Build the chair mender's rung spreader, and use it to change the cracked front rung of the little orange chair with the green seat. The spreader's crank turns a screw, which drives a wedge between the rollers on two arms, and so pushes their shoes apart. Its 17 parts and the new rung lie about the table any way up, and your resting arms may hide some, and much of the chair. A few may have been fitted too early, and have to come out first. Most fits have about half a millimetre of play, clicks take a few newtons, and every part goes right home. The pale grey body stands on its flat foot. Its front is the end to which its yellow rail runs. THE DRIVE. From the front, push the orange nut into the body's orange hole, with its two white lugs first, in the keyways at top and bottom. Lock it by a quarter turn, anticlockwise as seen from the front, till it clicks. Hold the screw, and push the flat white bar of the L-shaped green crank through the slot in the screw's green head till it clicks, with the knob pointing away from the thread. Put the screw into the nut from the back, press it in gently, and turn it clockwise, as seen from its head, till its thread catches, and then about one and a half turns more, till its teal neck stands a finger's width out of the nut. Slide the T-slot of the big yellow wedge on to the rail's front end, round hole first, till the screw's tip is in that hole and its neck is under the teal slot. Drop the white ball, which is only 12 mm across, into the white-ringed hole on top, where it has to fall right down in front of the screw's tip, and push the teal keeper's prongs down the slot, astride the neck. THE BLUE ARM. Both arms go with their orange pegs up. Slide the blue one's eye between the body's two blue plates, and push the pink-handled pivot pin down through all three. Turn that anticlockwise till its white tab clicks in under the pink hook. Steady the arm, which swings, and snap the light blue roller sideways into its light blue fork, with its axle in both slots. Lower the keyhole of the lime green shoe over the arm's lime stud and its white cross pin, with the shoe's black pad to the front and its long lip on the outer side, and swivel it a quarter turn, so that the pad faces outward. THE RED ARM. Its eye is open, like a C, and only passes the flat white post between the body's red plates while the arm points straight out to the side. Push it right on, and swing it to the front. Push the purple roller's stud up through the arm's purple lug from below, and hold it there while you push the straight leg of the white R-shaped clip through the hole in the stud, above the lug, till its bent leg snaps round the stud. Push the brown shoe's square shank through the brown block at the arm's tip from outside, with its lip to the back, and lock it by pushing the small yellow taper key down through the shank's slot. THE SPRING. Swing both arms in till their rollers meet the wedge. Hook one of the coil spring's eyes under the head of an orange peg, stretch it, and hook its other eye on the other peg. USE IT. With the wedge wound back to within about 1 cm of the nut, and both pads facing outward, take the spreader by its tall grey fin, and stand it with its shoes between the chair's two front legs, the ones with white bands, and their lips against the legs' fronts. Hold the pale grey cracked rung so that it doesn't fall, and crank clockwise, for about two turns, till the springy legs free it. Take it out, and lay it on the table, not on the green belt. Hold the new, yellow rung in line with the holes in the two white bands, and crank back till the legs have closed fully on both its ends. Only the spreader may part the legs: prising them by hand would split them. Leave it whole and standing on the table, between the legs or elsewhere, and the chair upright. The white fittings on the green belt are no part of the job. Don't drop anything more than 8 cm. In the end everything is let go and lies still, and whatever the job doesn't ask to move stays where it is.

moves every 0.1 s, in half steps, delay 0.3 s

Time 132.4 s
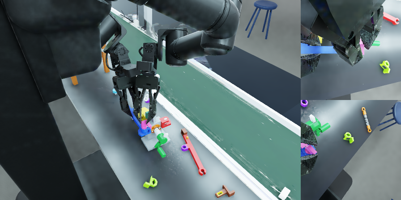C541 R495645384489579439402500518019e542552375 L485655404521591464413500450016e415580477

hold
hold
hold
hold
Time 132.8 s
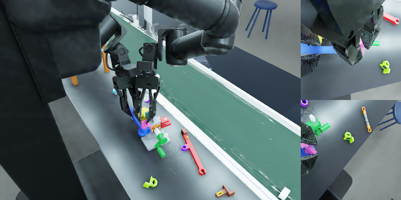C541 R495645385489579439402500518019e542552375 L485655404521591464413500450016e415580477

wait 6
Re494520484
Re484540466
R494500501e476550456
R494500498e470554451
R494500498e468552455
R494500498
R494500498
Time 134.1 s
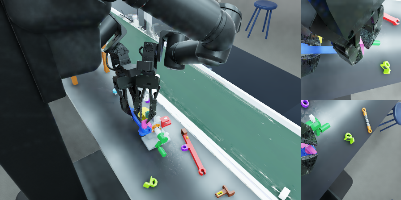C541 R495645385490579439401500517019e540557370 L485655405521591464413500450016e415580477

hold
hold
hold
hold
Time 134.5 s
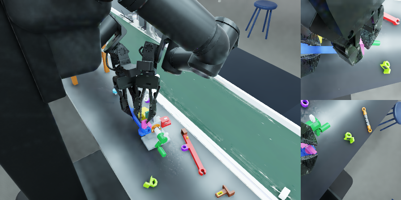C541 R495645385489579439402500518019e538562366 L485655405521591464413500450016e415580477

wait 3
Re508486513
Re521466530
Re525454543
Re521454545
Re515454546
Re510454547
Re505454551
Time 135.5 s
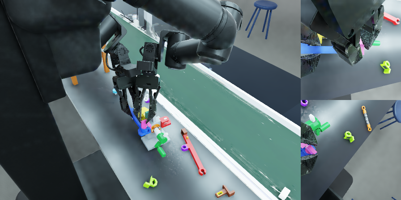C541 R495645385488579439402499519019e541555372 L485655405520591464413500450016e415579477

Re500454550
Re495454552
Re489456553
Re485458552
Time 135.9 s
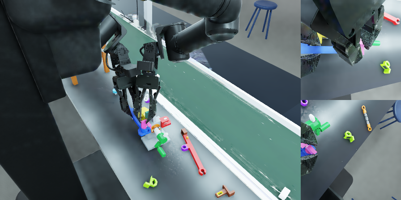C541 R495645385487579440402499519019e544544382 L485655405520591464413500450016e415579477

Re480462549
hold
hold
hold
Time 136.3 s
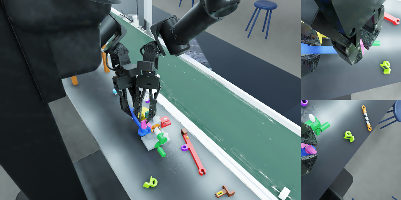C541 R495645385487579440402499519019e542534392 L485655405520591464413500450016e415579477

hold
hold
hold
hold
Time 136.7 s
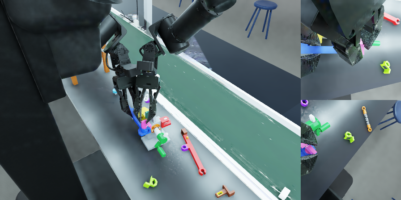C541 R495645385488579439402500518019e541533394 L485655405521591464413500450016e415579477

hold
hold
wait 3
R500500500499500502514
R500500500499500502512
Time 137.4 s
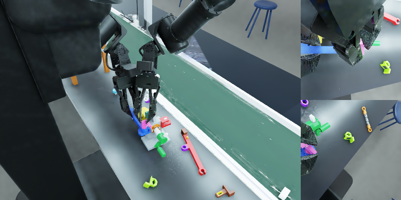C541 R495645385489579439402500518019e541533395 L485655405521591464413500450016e415579477

R506484506500510500509e523508465
R518472512501522498500e539502444
R523466513500532500500
R528466511499534497500
R539462509501544496500e548472419
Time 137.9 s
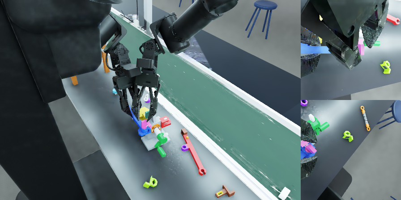C541 R494643385487578439402499519029e542533393 L485655405521591464413500450016e415579477

R544460505501552496500e553470398
R533478500501534498500
R520494499501510498500
R510502499
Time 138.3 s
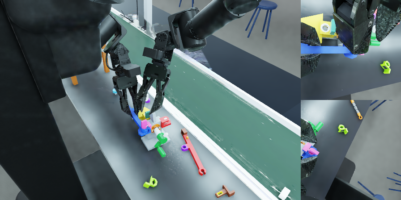C541 R498634388469578445412499548029e551529380 L485655405521591464413500450016e415579477

R510502499
R510502499
R510504499
R508504498
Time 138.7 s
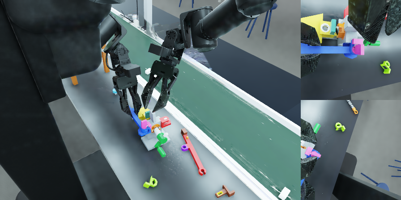C541 R500632388464578449417498556029e555527373 L485655405521591464413500450016e415579477

R504502498
hold
hold
hold
R519500493498534503493
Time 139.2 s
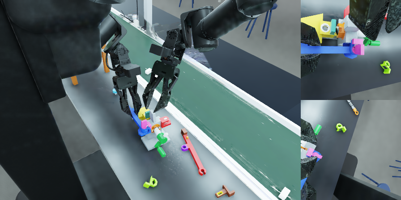C541 R501632388464578449417499556029e555526371 L485655405521591464413500450016e415579477

R538500489498566506493
R559504484498582506494
R556500484497584508500
R556502484497584508500
R554502483497582508500
R553502482497582508500
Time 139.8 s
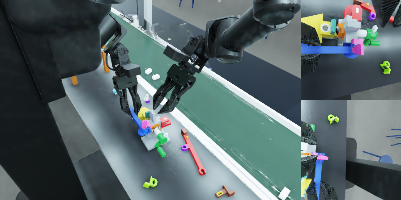C541 R508632386442575469449496586023e558525354 L485655405521591464413500450016e415579477

R553504482497582508500
R554502480496582509500
R552502479496580509500
R549502480499580509500
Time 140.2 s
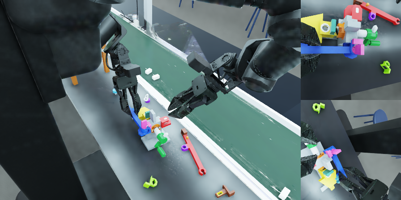C541 R517632384430572502498495600022e557524332 L485655405521591464413500450016e415579477

R549502480499582509500
R527502482498548506500
R504502491498514503500
R498500503
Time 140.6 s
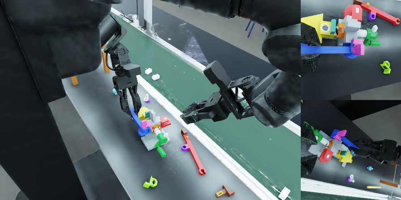C541 R529632382441567545560498580022e548522311 L485655405521591464413500450016e415579477

hold
hold
hold
Re483514482
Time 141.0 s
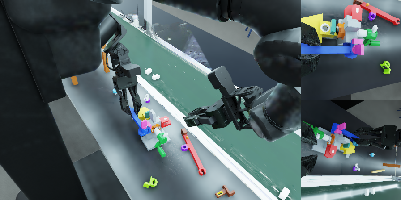C541 R531633380447567552570501571022e543522304 L485655405521591464413500450016e415579477

Re468528469
R498502496e461534465
R492506487e462534468
R489510476494498501500e457534467
R490512467492498502500e449538461
R494510470493498500500e438548457
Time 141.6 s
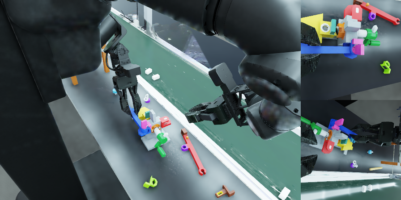C541 R533631383447566554570498571022e540525302 L485655405521591464413500450016e415579477

R495510468493500500500e422562451
R497510465492500502500e405578447
R498512463490500501500e388592445
R502512461490500501500e370608446
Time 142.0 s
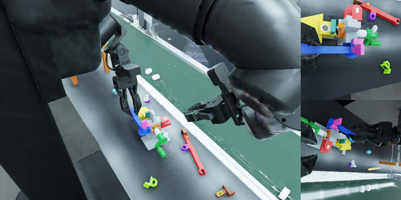C541 R531631385447565555570497571022e537529300 L485655405521591464413500450016e415579477

R504512457490502501500e355622448
R506512454488502500500e338636451
R509512451488504500500e322648457
R512512446488506500500e308660465
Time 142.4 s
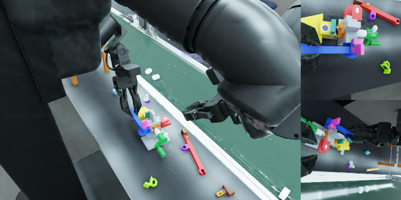C541 R530631386446564554569497572022e535532299 L485655405521591464413500450016e415579477

R516512439487508498500e295670473
R522512431487510498500e283676484
R527514422485514497500e272682494
R534516412482518498500e267680505
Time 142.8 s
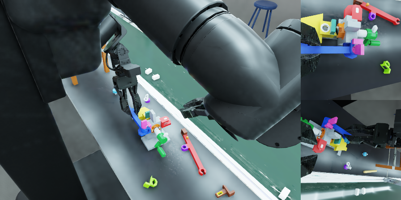C541 R528631389443563553566496575022e532538298 L485655405521591464413500450016e415579477

R539518401481520497500e278660502
R544522390478524497500e292638500
R546526379477528499500e309614496
R545530369474530500500e329590491
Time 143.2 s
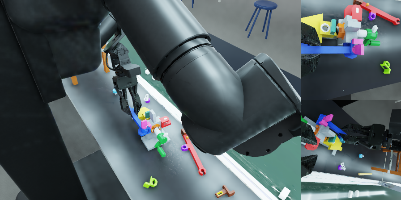C541 R526629395440561552561493579022e526548299 L485655405521591464413500450016e415579477

R542532367473530501500e348568487
R536532368472530503500e372546483
R528530377473526504500e398528481
R519528391478522505500
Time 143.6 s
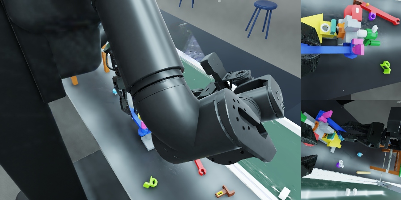C541 R527628396441561553561491579022e515559301 L485655405521591464413500450016e415579477

R512522410482516502500
R509520420482510502500
R511518426483508501500e477490480
R511518426483506501500
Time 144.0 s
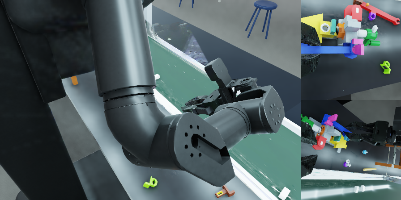C541 R530630390445563555567494574022e504565302 L485655405521591464413500450016e415579477

R511516428484508502500
R511518428484508502500
R506514444487506501500
R504508462492504502500
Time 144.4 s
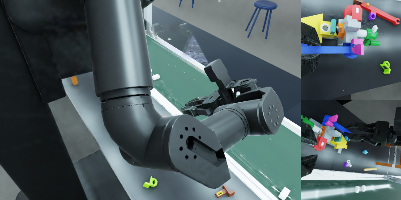C541 R530630389445563555568495573022e503566302 L485655405521591464413500450016e415579477

R502504479
R500504488
R500502493
R501500496
